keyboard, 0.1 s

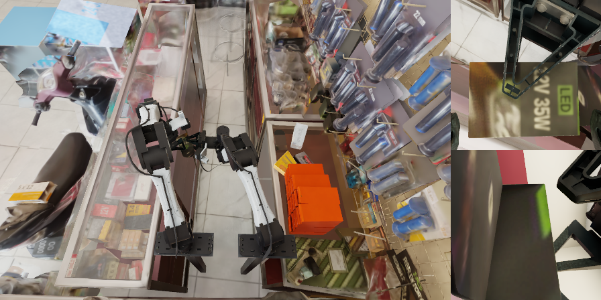R -165 968 613, -100 1 5, 0 -99 13, 21. L -193 934 599, 45 89 9, 43 -13 -89, 98. Camera 1119, 1 86 51, 100 -2 0

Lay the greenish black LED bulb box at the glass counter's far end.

R> x14 L> d3 f5
